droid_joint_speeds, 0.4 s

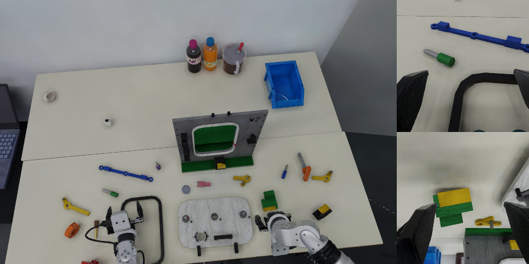R joints -17 -65 13 -29 -57 -53 66, 238 -192 50, 43 2 -90, -6 100 0, 66. L joints 4 11 17 -20 -9 31 -4, 310 268 40, 93 16 -33, 16 -99 -5, 83. Camera 79 22 1017, 44 -2 -90, -8 -100 -2

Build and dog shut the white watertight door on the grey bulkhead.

[-0.23, 0.04, 0.20, -0.07, -0.10, -0.01, 0.29, 0.20, 0.00, 0.00, 0.00, 0.00, 0.00, 0.00, 0.00, 0.00]
